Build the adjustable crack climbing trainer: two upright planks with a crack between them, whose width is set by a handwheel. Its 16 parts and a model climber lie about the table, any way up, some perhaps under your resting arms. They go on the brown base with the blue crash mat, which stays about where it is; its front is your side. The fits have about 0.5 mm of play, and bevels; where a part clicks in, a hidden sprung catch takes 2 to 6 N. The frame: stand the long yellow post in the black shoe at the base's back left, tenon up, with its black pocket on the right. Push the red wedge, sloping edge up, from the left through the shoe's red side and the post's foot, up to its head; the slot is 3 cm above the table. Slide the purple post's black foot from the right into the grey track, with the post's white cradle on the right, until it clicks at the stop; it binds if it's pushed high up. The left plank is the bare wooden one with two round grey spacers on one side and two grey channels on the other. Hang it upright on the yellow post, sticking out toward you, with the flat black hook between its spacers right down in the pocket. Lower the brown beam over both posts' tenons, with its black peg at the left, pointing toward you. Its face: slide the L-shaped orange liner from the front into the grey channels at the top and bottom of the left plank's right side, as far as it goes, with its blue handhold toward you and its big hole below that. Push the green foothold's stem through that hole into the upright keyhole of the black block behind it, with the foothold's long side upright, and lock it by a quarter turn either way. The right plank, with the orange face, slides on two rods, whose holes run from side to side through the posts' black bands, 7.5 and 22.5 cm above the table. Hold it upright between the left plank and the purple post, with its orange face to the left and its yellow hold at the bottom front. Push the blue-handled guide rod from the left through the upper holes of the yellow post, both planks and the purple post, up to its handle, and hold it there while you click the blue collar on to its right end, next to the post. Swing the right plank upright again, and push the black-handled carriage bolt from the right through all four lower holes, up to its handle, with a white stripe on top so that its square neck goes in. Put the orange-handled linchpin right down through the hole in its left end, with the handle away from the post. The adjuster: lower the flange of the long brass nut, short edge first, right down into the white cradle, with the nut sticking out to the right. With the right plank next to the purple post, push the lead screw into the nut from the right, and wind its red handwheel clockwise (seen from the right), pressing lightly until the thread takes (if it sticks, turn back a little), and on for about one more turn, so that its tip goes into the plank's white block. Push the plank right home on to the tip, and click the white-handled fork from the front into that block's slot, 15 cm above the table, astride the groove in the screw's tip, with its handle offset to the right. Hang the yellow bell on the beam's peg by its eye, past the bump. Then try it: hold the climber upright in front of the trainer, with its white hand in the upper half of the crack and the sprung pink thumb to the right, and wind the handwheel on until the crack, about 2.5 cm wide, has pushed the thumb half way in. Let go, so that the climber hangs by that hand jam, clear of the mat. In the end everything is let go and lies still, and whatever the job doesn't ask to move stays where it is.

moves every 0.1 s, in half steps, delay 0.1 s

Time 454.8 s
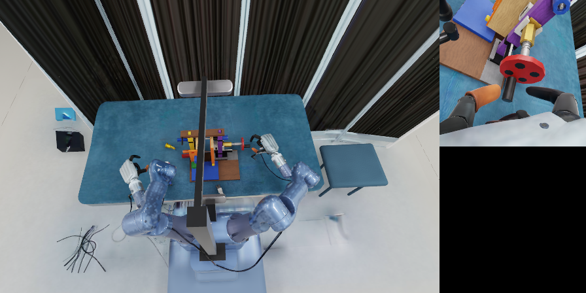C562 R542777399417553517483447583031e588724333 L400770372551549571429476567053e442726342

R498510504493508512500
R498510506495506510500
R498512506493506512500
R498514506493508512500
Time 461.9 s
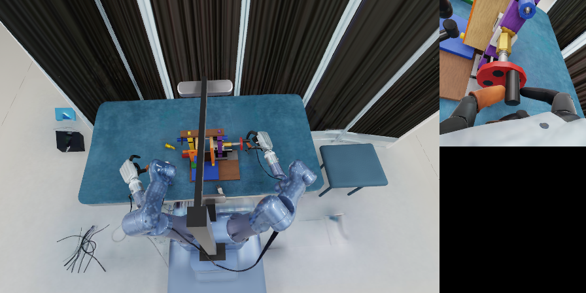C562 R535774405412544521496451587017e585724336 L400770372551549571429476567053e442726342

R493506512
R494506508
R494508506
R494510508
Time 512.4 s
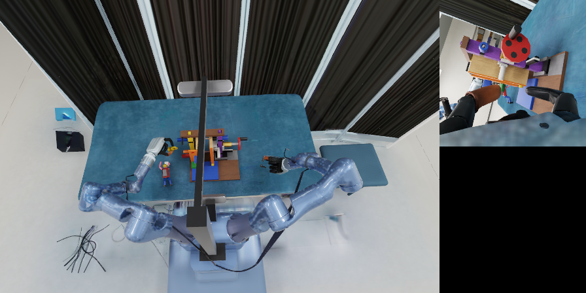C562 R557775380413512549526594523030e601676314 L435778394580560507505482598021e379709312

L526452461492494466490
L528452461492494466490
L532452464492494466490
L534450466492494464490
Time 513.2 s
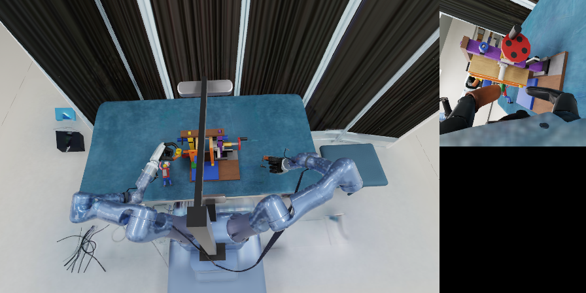C562 R557775380413512549526594523030e601676314 L448760380599514510491495599021e375708303

L528466502498494470490
L521474515499496478490
L511486515501498490490
L504496506
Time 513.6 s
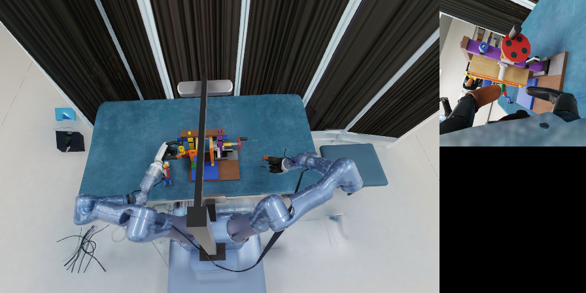C562 R557775380413512549526594523030e601676314 L452755381599499512488498599021e376712302

hold
hold
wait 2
L504498504502492494490
L508498506505486490490
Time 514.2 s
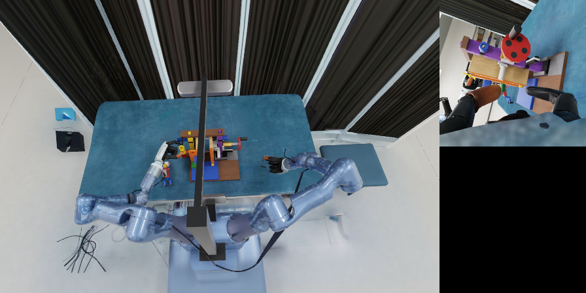C562 R557775380413512549526594523030e601676314 L452755382599498514486496599021e377713302

L508498502500490492490
L504498500
hold
hold
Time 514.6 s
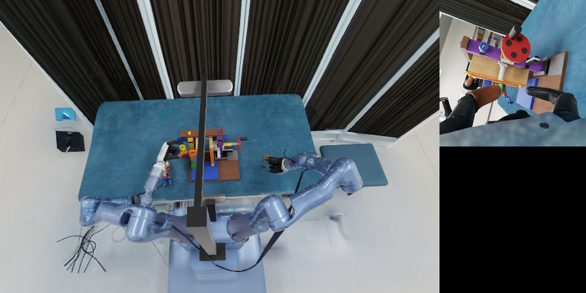C562 R557775380413512549526594523030e601676314 L453754382598495518481497598021e378717302

hold
L498500502
L498500504
L498500508
L499502510
L499502510
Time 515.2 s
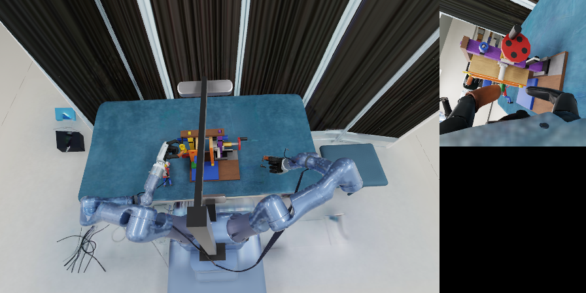C562 R557775380413512549526594523030e601676314 L453754384598495519481497598021e378717302

L499502510
L501500510
L501500510
L501500510
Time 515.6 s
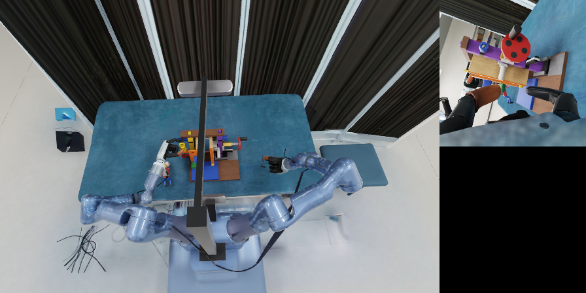C562 R557775380413512549526594523030e601676314 L453754386598495519481497598021e378717304

L499502510
L499502512
L499502514
L501500514
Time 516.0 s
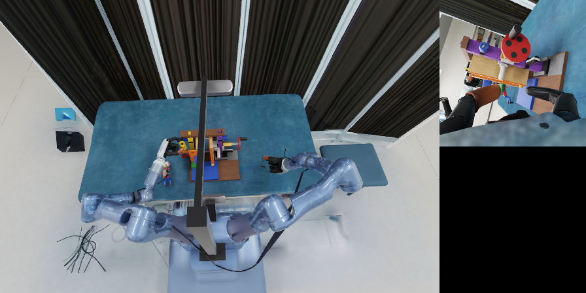C562 R557775380413512549526594523030e601676314 L453754388598495519481497598021e379717305

L501500510
L502502508
L500502504
hold
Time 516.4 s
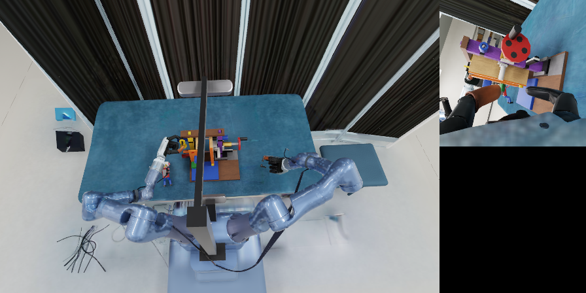C562 R557775380413512549526594523030e601676314 L453754390598495519481497598021e379717306

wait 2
L500506500
L500510500
L502508498502500500526
L502506498502500500526
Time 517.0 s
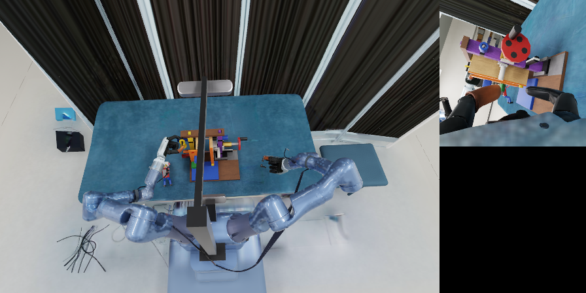C562 R557775380413512549526594523030e601676314 L453755390598494519481496598021e379717306

L500502500500500500518
L500502500500500500506
hold
hold
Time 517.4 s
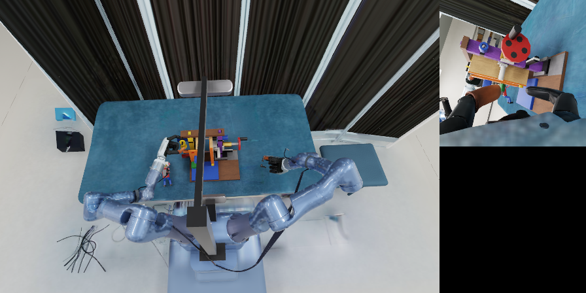C562 R557775380413512549526594523031e601676314 L453755390598494519481496598035e379718306

hold
L482502495
L464502492
L441508489502502506500
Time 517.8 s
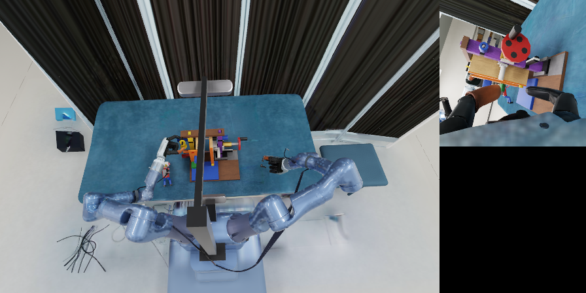C562 R557775380413512549526594523031e601676314 L450755389598493519481496598035e378716305

L431508486503504510500
L452508491503502510500
L466508490509508517500
L469508486515516523500
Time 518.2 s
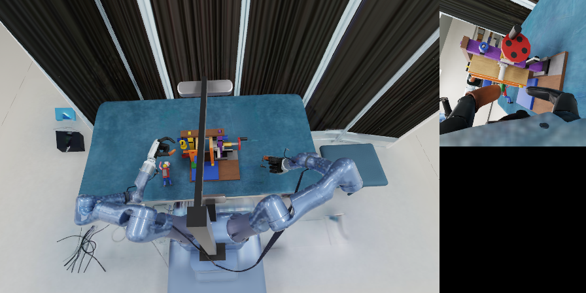C562 R557775380413512549526594523031e601676314 L441756387599498514486492599035e376711302

L461512488518518531500
L469510488518520531500
L477510489518520529500
L479512489518520529500
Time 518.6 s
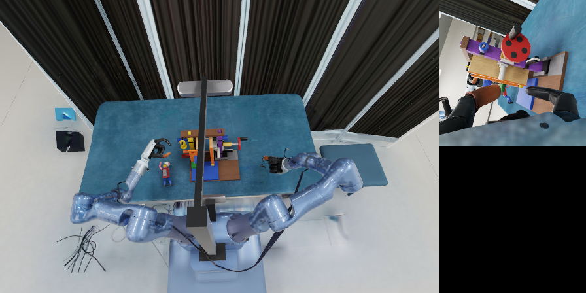C562 R557775380413512549526594523031e601676314 L434758384599517502502478598035e375708303

L481512487519520527500
L481510487521520527500
L483512487520520529500
L487512489519520527500
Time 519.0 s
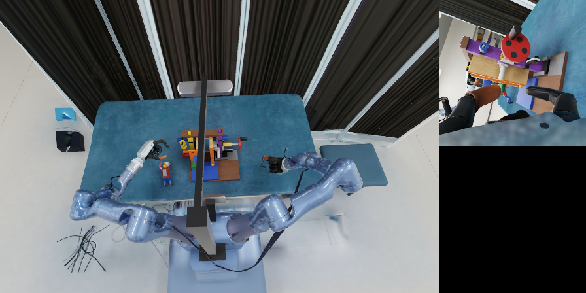C562 R557775380413512549526594523031e601676314 L431761381593536492521467592035e376707306

L489512489519520527500
L489512489519520527500
L489514487519520527500
L491514489519520527500
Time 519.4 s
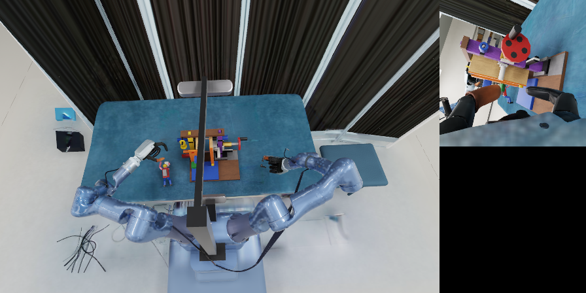C562 R557775380413512549526594523031e601676314 L428763379583554485540461583035e377707309

L491514489519520527500
L491514489519522527500
L493514488517520527500
L495516490519520527500
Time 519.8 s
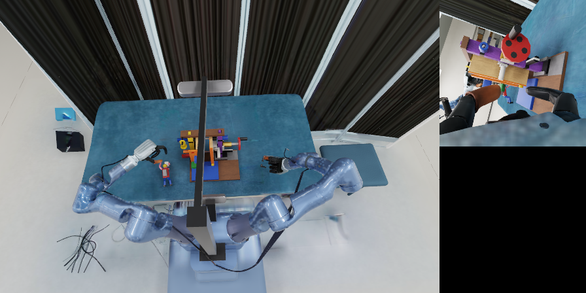C562 R557775380413512549526594523031e601676314 L427766376568571482559461571035e378706311

L493514490519520527500
L491516489519520527500
L491516489517520527500
L493516490517520527500
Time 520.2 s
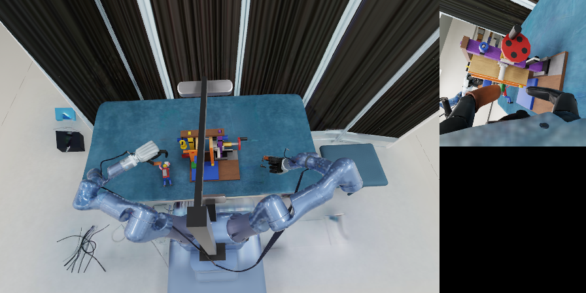C562 R557775380413512549526594523031e601676314 L425770374551585484575466556035e379704314

L493516490519520527500
L493518490519520527500
L495520490517520527500
L494522492517520527500
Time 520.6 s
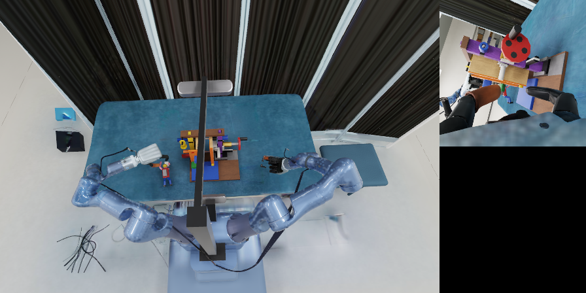C562 R557775380413512549526594523031e601676314 L424774372531595490588475541035e380701316

L494524492517520527500
L494526492517520525500
L496528492517520525500
L496530494515518525500
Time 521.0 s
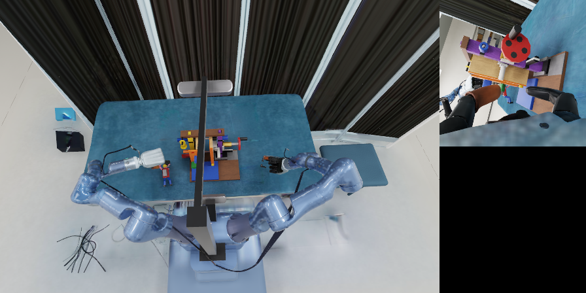C562 R557775380413512548526594523031e601676314 L423780370512599500596488525035e380699317

L498520496509512517500
L498516498505506510500
L498516500506504506500
L498518500504504506500
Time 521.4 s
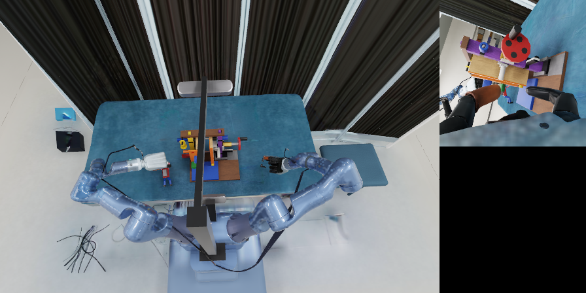C562 R557775380413512549526594523031e601676314 L423783369504600505598495518035e381698318

L498518500504504506500
L498516500504504506500
L500516500504504506500
L500514500504504504500
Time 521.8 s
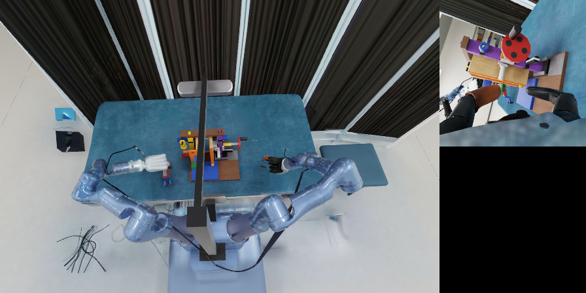C562 R557775380413512549526594523031e601676314 L422787369500600508599499515035e381699319

L502508500
L500502500
hold
hold
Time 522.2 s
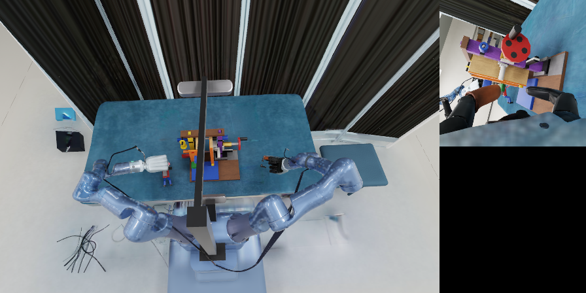C562 R557775380413512548526594523031e601676314 L423787369499600508599499515035e382701319

L500516502
L500532504
L502536502
L502532502
L500526502
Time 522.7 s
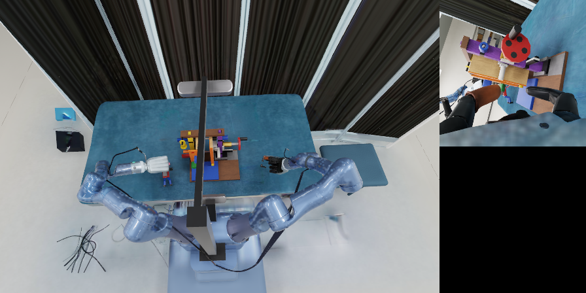C562 R557775380413512548526594523031e601676314 L422793370499600508599500514035e383705320

L500520500
L500510498498500500462
L500504498498500500462
L500502500500500500486
